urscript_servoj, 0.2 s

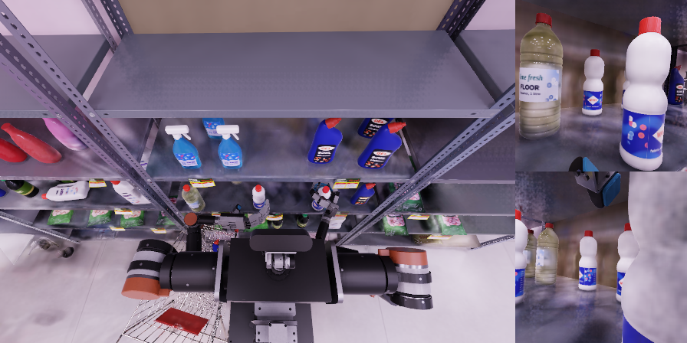R joints 110 -93 12 79 -74 -101 3, 422 -208 158, 49 87 7, -77 39 51, 39, tips -100 -63 137, -101 -115 137, -76 -132 134, -50 -147 131. L joints -80 -93 -95 107 -90 -99 -13, 359 138 75, 98 -15 -14, -6 -84 53, 137, tips -104 37 147, -151 196 132, -123 216 130, -91 229 130. Camera -104 43 1227, 50 3 -86, 1 -100 -2
servoj([1.9212, -1.6156, 0.2016, 1.3870, -1.2831, -1.7544, 0.0470]) # right
rq_move(184) # right
set_thumb([-0.100, -0.063, 0.137]) # right
set_index([-0.101, -0.115, 0.137]) # right
set_middle([-0.076, -0.132, 0.134]) # right
set_ring([-0.050, -0.147, 0.131]) # right
servoj([-1.3907, -1.6201, -1.6651, 1.8639, -1.5781, -1.7217, -0.2203]) # left
rq_move(14) # left
set_thumb([-0.104, 0.037, 0.147]) # left
set_index([-0.151, 0.196, 0.132]) # left
set_middle([-0.123, 0.216, 0.130]) # left
set_ring([-0.091, 0.229, 0.130]) # left

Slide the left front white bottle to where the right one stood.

servoj([1.9212, -1.6161, 0.2016, 1.3871, -1.2830, -1.7547, 0.0478]) # right
rq_move(179) # right
set_index([-0.101, -0.114, 0.137]) # right
set_middle([-0.075, -0.131, 0.134]) # right
set_ring([-0.049, -0.147, 0.130]) # right
rq_move(12) # left
set_middle([-0.123, 0.215, 0.130]) # left
